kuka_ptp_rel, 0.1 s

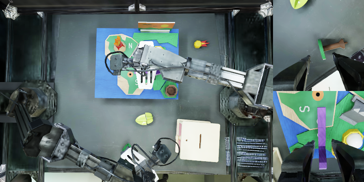R joints -16 18 -16 0 87 -13, 119 -41 178, 0 -1 -100, 100 -3 1, 28. L joints -26 44 -49 7 106 -65, -195 6 138, 20 11 -97, -74 -64 -22, 37. Camera 6 -14 861, 5 2 -100, 0 -100 -2

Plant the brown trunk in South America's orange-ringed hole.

L: PTP_REL {A1 -0.34, A2 0.31, A3 -0.40, A4 -0.63, A5 0.64, A6 -2.85}
L: GRIP(37.2)
